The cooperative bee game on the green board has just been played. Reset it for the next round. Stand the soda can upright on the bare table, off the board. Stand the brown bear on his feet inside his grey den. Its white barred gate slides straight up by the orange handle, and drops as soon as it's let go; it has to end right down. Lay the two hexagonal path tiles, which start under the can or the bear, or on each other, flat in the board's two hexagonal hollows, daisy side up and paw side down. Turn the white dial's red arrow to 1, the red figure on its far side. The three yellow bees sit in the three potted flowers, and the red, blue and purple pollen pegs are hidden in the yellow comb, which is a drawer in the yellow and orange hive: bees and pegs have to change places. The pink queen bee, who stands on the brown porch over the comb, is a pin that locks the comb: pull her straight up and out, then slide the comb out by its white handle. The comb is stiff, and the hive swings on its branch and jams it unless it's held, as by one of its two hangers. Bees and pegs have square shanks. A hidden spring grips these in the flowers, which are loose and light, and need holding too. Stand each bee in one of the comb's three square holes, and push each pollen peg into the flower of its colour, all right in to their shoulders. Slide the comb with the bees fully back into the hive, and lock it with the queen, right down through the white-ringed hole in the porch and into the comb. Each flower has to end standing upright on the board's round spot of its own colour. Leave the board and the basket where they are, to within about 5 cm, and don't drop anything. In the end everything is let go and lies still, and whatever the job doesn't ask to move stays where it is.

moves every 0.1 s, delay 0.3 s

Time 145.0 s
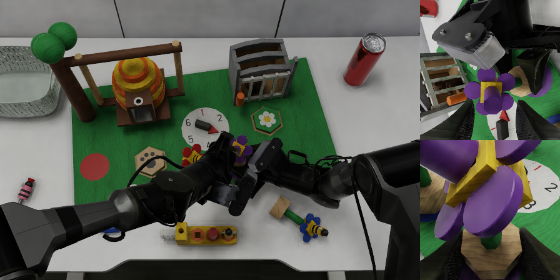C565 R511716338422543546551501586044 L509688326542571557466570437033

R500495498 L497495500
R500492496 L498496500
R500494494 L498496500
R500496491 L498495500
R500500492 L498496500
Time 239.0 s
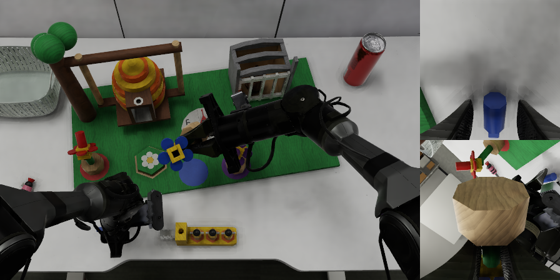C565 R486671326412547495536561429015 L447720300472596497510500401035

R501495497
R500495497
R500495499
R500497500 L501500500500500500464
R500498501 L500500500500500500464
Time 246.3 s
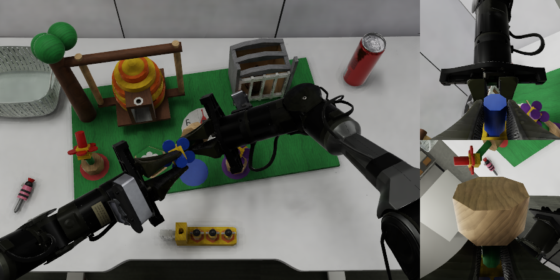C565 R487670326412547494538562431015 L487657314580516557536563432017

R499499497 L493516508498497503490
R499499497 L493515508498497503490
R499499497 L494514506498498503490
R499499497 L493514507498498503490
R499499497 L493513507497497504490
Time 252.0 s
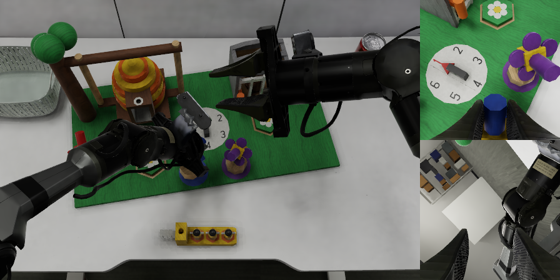C565 R502622326409538515520573435037 L494689334542584533561501421017

hold
hold
hold
hold
L500503500501499499490
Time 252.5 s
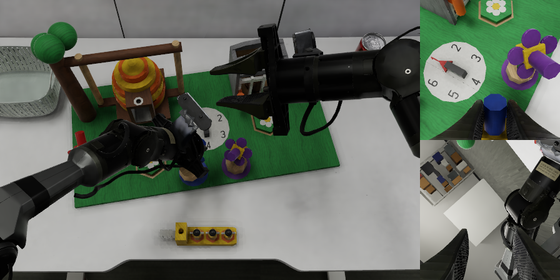C565 R502622327409538516519573435037 L494689334542585532561500421017

L500505501501499498490
L500509502502498496490
L500511504504498495490
L500510504503498496490
L499507504503498498490
L499503503
L499503502
L498503501
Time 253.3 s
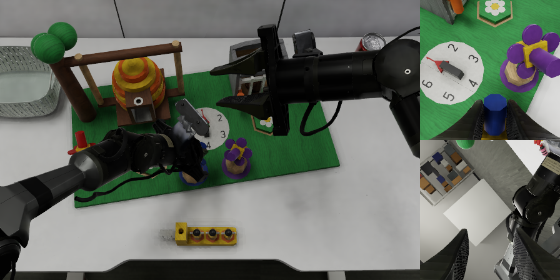C565 R502622327409538516519573435037 L494693334546582534562499421017

L498503501
L498503501
L499503501
L499503500
L499502500
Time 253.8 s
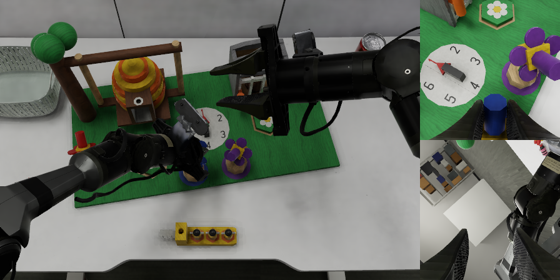C565 R502622327409538516519573435037 L494693334546581536562499422017

L499502500
L499502500
L499502499
L499502499
R500503503505498497500 L499502499500500501517
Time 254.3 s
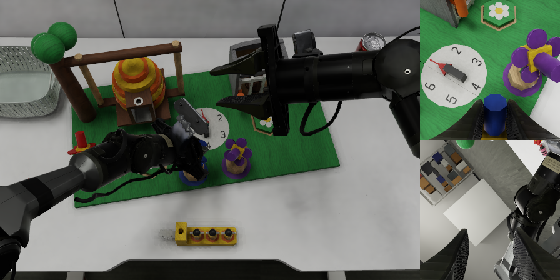C565 R502622327409538516519573435037 L494693335546581537563499423017

R500507506510496495500 L499502499500500501517
R499515515522491491500 L497498498499501501513
R497522524531487488500 L497491497
R494530532538483485500 L494481493
R490533537542482484500 L491471490
R485536540543480484500 L487472482500503500500
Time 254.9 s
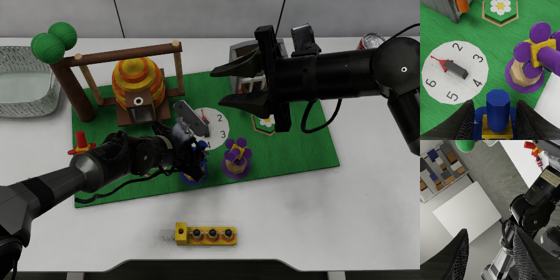C565 R502625329411542516528581448037 L493694334545582536563500422033

R482537542544480484500 L483477475499505502500
R479540544544479484500 L478495461497512507500
R477542545544478484500 L475510450497518511500
R477546545544477485500 L474525442496526514500
R477550544543477485500 L474534439495531515500
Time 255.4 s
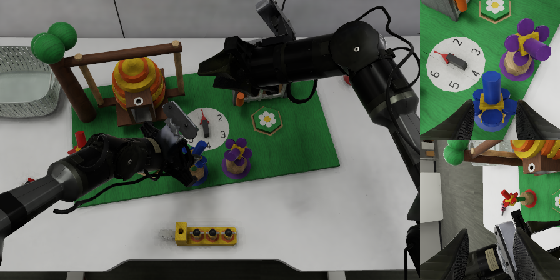C565 R497642346417553520556582515037 L488687327545583533559500419033

R481555543543477485500 L477536440494535513500
R484558542543476485500 L480536441493536512500
R492560539541477486500 L486526454494530508500
R497559537538478487500 L491518465495523505500
R501545529530483491500 L496509479496513502500
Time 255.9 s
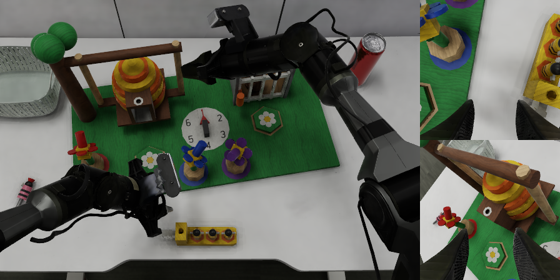C565 R489665364423559525555541573037 L475702304535593510521503402033

R503532522522488494500 L500503487497507500500
R503514514512494497500 L502499493498503499500
R501503508506498500500 L502499495
R499498505 L502499495
R499497504 L502498495
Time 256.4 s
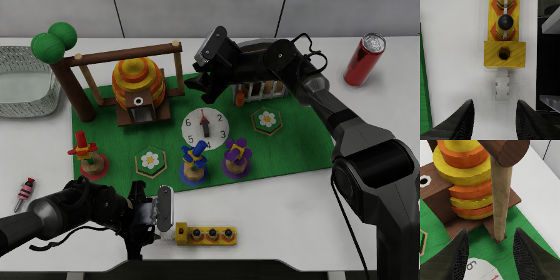C565 R489685373425560528536501593037 L472706297532595502502502400033

R499498503 L501499496
R500498503 L501499497
R500498503 L501499499
R500499503
hold
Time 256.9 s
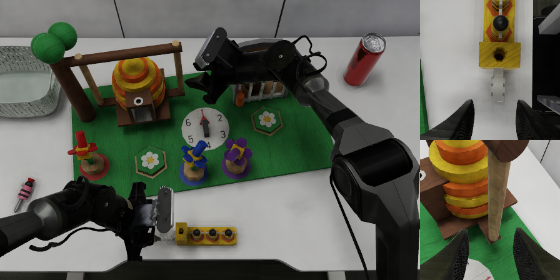C565 R489685373425559529536500593037 L472706296532595500501500400033

hold
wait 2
R498501501 L502502500
R495503501 L503505500
R489507503 L506512500
R485511505 L507519501
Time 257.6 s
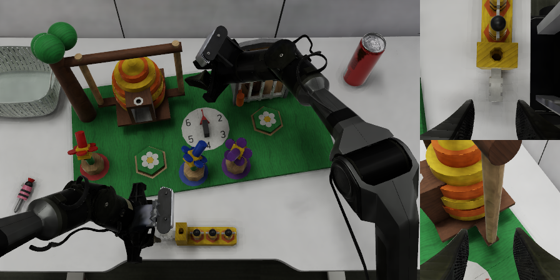C565 R489685374424558530536500593037 L472706295532595500501500400033

R481512506 L508523502500500501500
R479513505 L508524502
R483511503 L506519501
R487509501 L504514502
R493505500 L501509502
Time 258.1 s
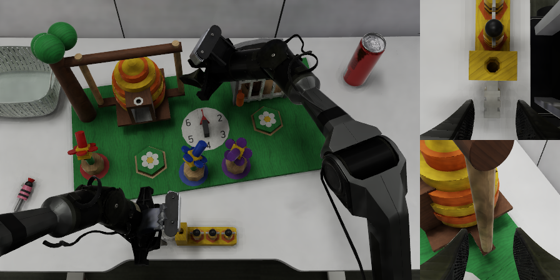C565 R484689378424558530537500593037 L476713294532595497499498400033

R496502499 L499506501
R497501499 L498504501
R498501499 L498503501
R498501498 L498503501
R498501498 L498503500
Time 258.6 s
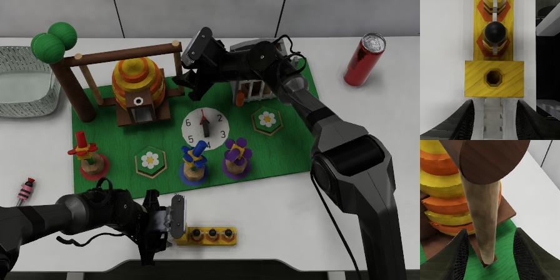C565 R482691378424558530537501593037 L477716295532595498499498400033

R498501498 L498502500
R498501498 L498501500
R499500499500501500463 L499501500500500500466
R500500500500501500463 L499500500500501500466
R501500500499501500479 L500500500500501500482
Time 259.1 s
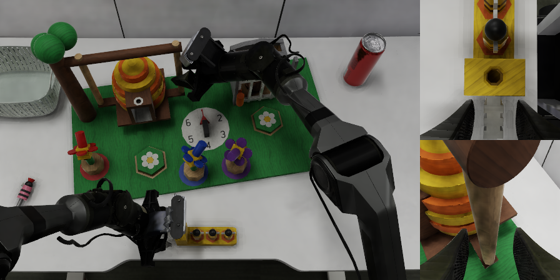C565 R481691378424558530536500593037 L477716295532595499500499400033

R502500500499501500486 L500500500500500500487
R501500500499501500486 L500500501500500500487
R501500500499501500486 L500500500500500500487
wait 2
L500497500
L500494500
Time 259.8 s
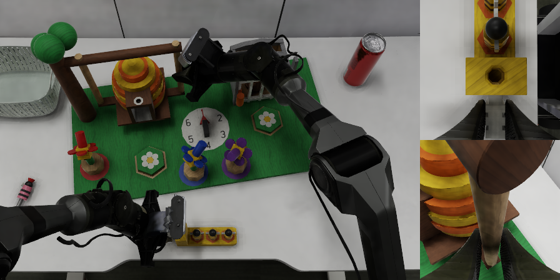C565 R481691378425558530537500593015 L477716295532595499499499400014

L500485500500499500490
L499476501500497499490
L494466499499487499490
L490459500498477498490
L482462500498464500490
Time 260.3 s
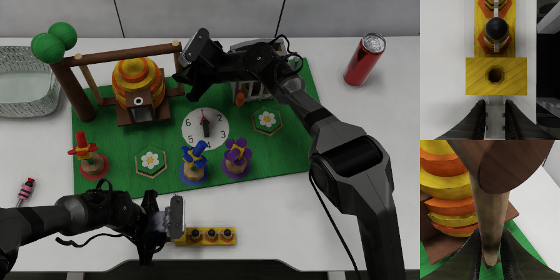C565 R481691378425559530537500593015 L476714294530595498500498400014

L475469498497456502490
L472480500497450503490
L473486504499449504490
L479488514502448503490
L485489521505448502490
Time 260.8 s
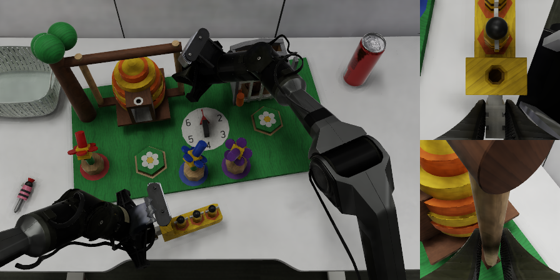C565 R481691378425559530537500593015 L467702293526596508546495411014

L495489532507449499490
L505488541509449497490
L516492549509451496490
L522497553508453496490
L521500546506463497490
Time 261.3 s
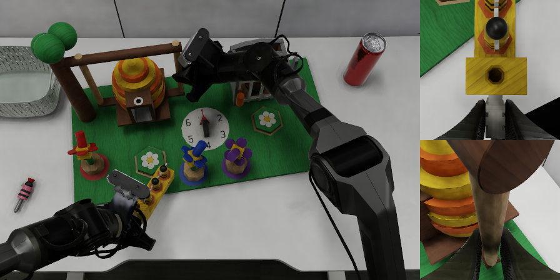C565 R481691378425559530537500593015 L460700300507597524594502466014

L517501537504473498490
L510499523503486499490
L504496513503493499490
L502494508503497499490
L502493507503499499490
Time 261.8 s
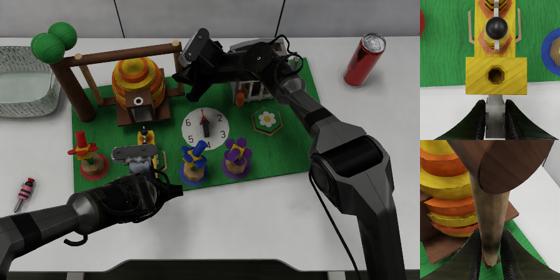C565 R481691378425559530537500593015 L468703314496595530599500512014

L502493506
L502493506
L502494505
L501495504
L501497502
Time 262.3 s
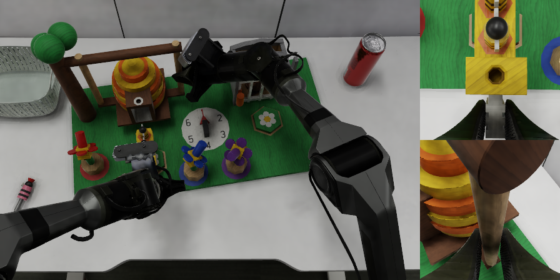C565 R481691378425559530537500593015 L468703316495595531599500516014

L500498501
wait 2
L500499502
L500499503
L499499505
L499500507
L499501507
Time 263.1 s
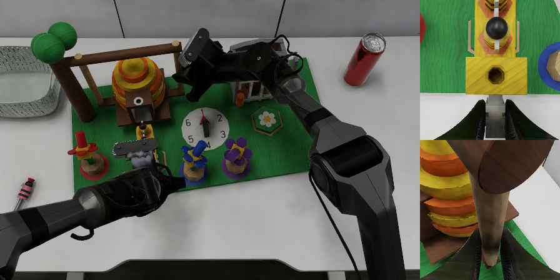C565 R481691378425559530537500593015 L468702317495595532599499516014

L499501507
L500502507
L500504506
L500505506
L500505506
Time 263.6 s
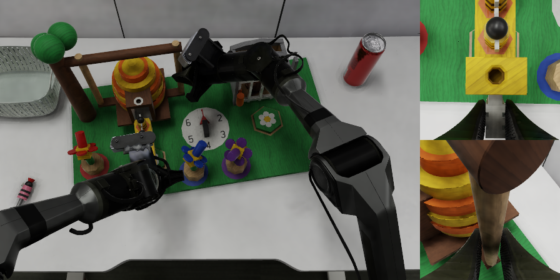C565 R481691378425559530537500593015 L468700321496594533599499517014

L500505506
L500505506
L500505507
L500505507
L500505507
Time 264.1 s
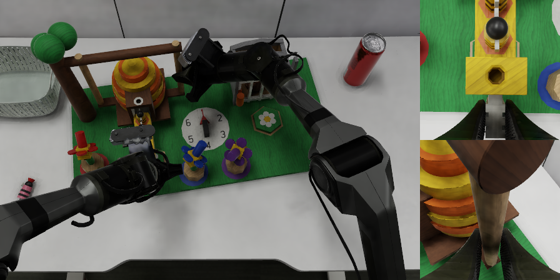C565 R481691378425559530537500593015 L467700324495594533599500516014

L500505507
L500504506
L500504505
L501504504
L501504503
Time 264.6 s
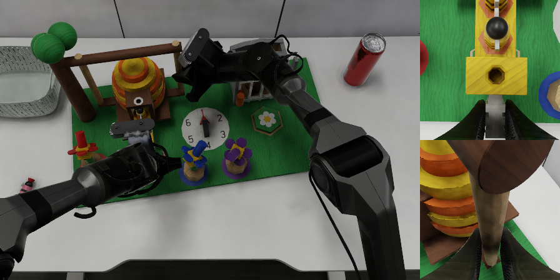C565 R481691378425559530537500593015 L466701327495594533599500516014

L501505501
L501505499
L501505499
L502505499
L502504499
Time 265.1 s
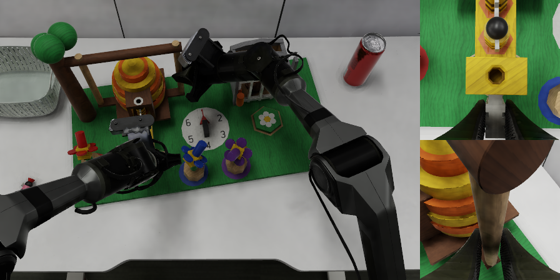C565 R481691378425559530537500593015 L466700328495594533599500516014

L501503499
hold
hold
L500500503
L500500506
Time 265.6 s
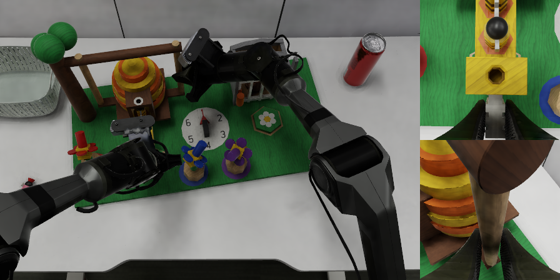C565 R481691378425559530537500593015 L466701328495595532599500516014

L498499514
L497499520
L496499525499500499490
L495499526
L495499526
L495499525
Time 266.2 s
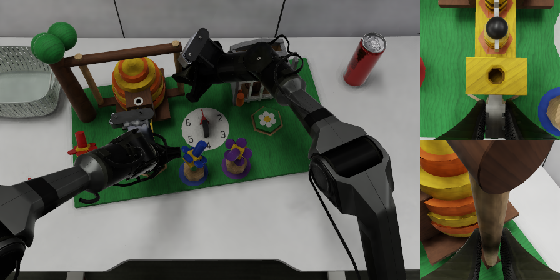C565 R481691378425559530537500593015 L466702334495595531599499517014

L495500526
R500500497 L495500527500502499490
R500501496497499501490 L494501526
R501500496497499501490 L495500524
R500500497 L497500522
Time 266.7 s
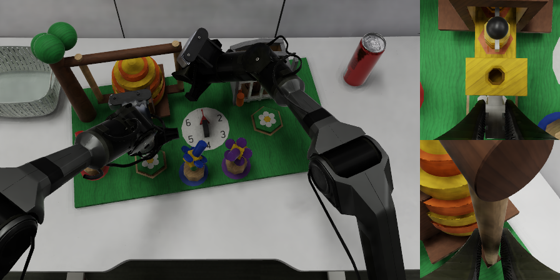C565 R481691379426558533538496593015 L464701343496596529598499518014

R500500497 L497500522
R500500497 L497500522502500500490
L498498522
L497499523504500499490
L498498518504500499490
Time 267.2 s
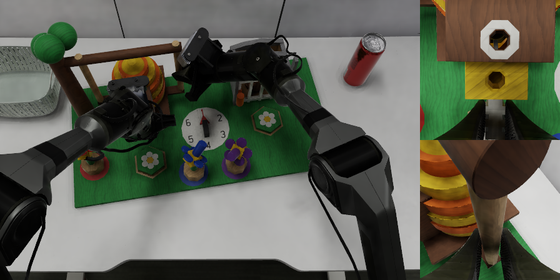C565 R481691379425558532538498593015 L463702349496596526599500517014

L499497513503500499490
L500497511503500499490
L500497510503500499490
L500497510503500499490
L500497510503500499490
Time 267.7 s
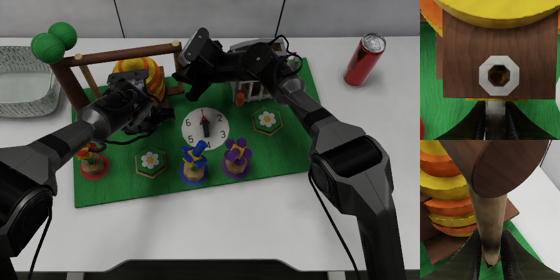C565 R481691378425559531538500592015 L462702352496596527599500516014

L500497509503500499490
L501497508503500499490
L501497507503500499490
L501497506503500499490
L501498506503500499490
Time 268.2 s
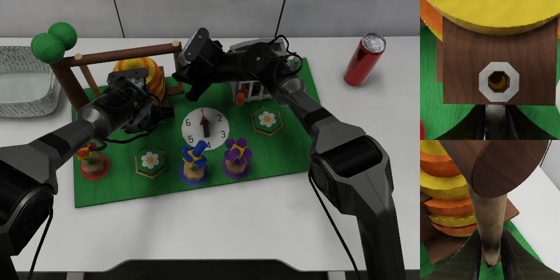C565 R481691378425559531538500592015 L462702353496596527599500516014

L500498504501500499490
L500497502499500499490
L500497500497500499490
L500497498495500500490
L500498498496500500490
hold
L501500498498500500517
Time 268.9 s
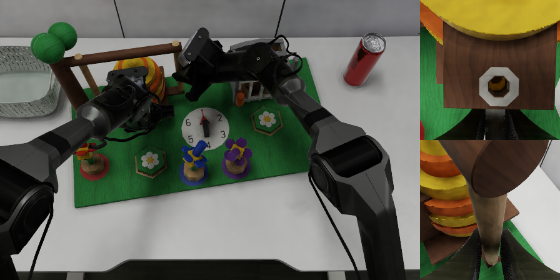C565 R481691378425559531538500592015 L462702354496597525599500516014

L501500499499500500517
L500501498499500500512
L501503493
L501503494
L501503494
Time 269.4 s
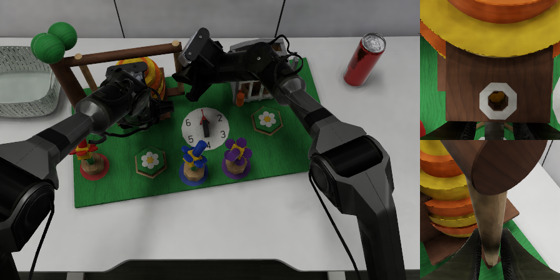C565 R481691378425559530538501593015 L462701355496597525599499517029

L500498493
L500494493
L500483491
L500473489
L500460484499501500500
L499454479499503499500
L491448469499506498500
L484445461499508497500
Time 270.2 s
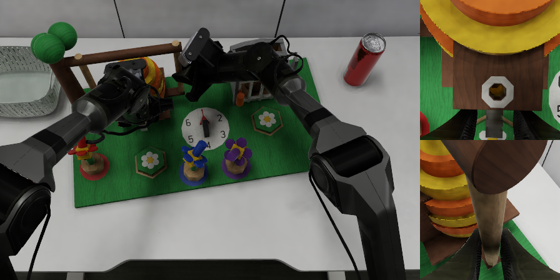C565 R481691378425558530538501593015 L462694354497597526599499517029

L467454454498509498500
L453466450496508499500
L440487453493507502510
L434502456491506505510
L432520462487505507505
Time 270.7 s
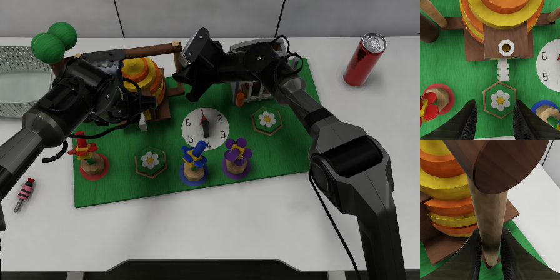C565 R481691378425558530537501593015 L454673341504596527600494507029

L432530466485505508500
L435540470482506507500
L438545472480508506500
L442552475478510504500
L446557476476512502500
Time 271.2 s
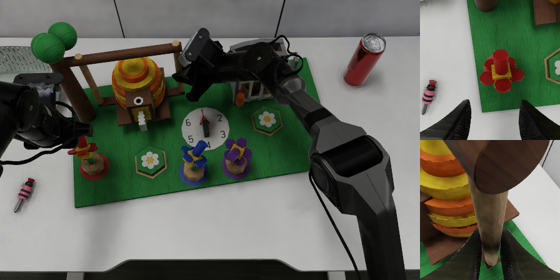C565 R481691378425558530537500593015 L425679329497599514600503502039

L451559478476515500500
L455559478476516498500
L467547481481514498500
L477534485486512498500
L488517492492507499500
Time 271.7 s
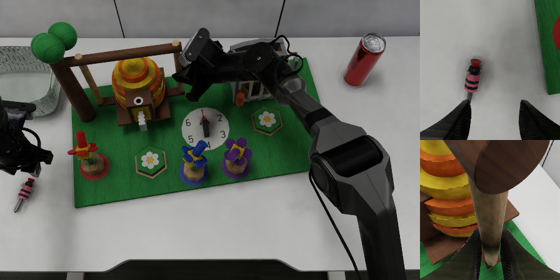C565 R481691378425558530537500593015 L404699323494599487599504487039

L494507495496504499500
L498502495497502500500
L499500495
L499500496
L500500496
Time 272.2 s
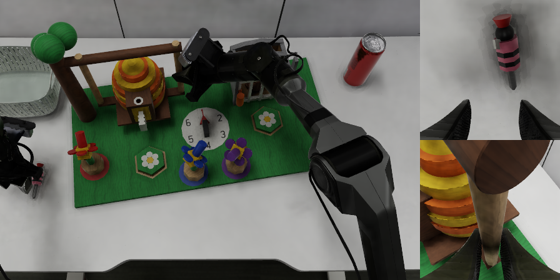C565 R481691378425558530537500593015 L397710320494597475597499476039

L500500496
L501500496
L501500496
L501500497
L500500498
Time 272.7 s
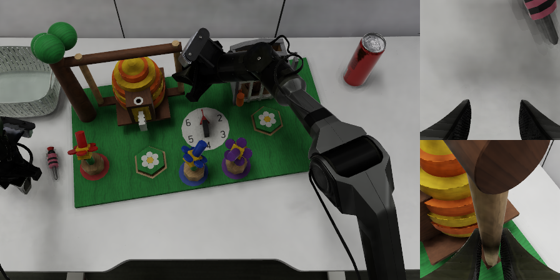C565 R481691378425558530537500593015 L396710320494596474597500475039

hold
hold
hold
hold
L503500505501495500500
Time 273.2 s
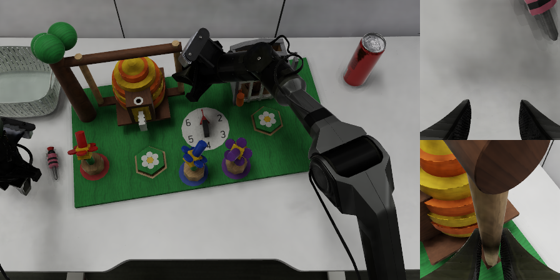C565 R481691378425558530537500593015 L396710319494596473597499475039

L506500511502491500500
L514500524504480500500
L522500535506472500500
L529499541506466499500
L532499542506464498500
L528499533504470498500
L522499524503477498500
L514499513502486498500
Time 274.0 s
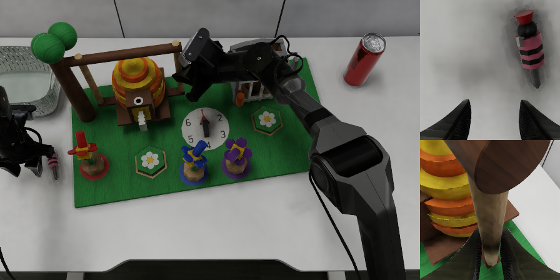C565 R481691378425558530537500593015 L403710332501598478600501509039

L508498507501493498500
L504498504501496499500
L503498503
L503499503
L503499503
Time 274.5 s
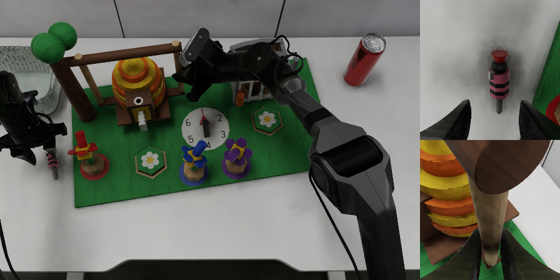C565 R481691378425558530537500593015 L408711337506598480596500527039

L503499503
L502499502
L501499502
hold
hold
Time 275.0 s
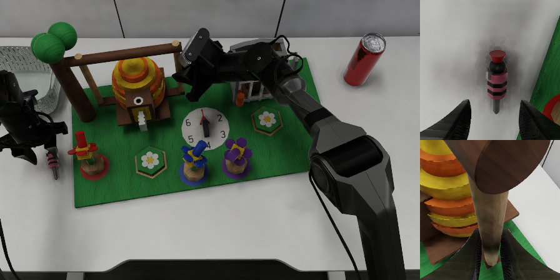C565 R481691378425558530537500593015 L409711337507598481596499529039

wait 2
L500503501
L500506501
L500512501
L501519500
L501524499
L501526497
L501521496
L501517496
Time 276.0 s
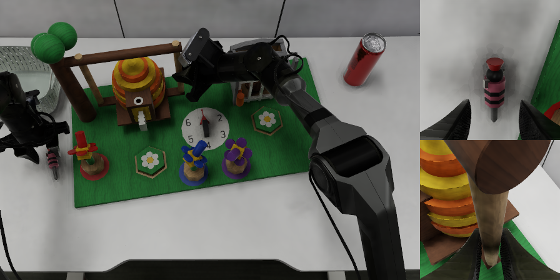C565 R481691378425558530537500593015 L409714338507598482596499529039

L501511496
L501507495
L500505495
L500504495
L500504495
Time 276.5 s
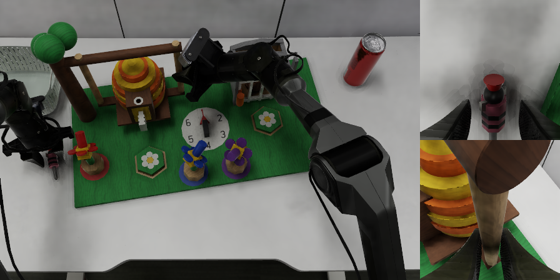C565 R481691378425558530537500593015 L409719339507598483595499530039

L500504495
L500503496
L500502497
L500501499500500499461
L500501500500500499461
L500500500500500500477
L500500500500500500481
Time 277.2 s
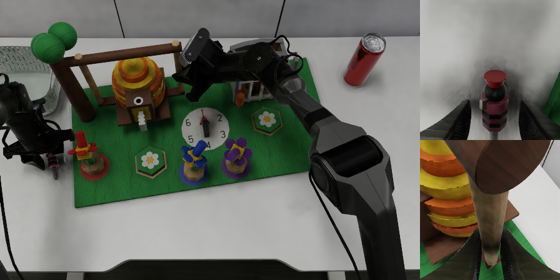C565 R481691378425558530537500593015 L410720337507598481595499530023

L500500500500500500481
L499500500500500500481
L500496500
L500491500
L499480501
L498468501501499501490
L493451502506497504490
L487440503510495507490
L480429501516493511490
